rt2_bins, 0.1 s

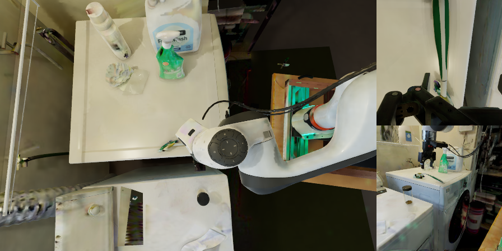R 577 227 181, 13 -1 -99, -18 98 -3, 87. Camera 598 254 836, 2 -17 -99, -99 -13 0

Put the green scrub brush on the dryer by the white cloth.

0 130 123 127 128 128 127 1
